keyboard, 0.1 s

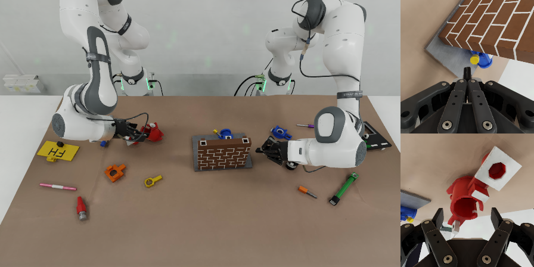R -238 785 606, 50 71 49, -74 7 67, 78. L 234 773 504, -62 64 45, -52 -77 38, 0. Camera 876, 1 80 60, 100 -1 0

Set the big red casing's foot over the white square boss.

R> d2 f3 w3
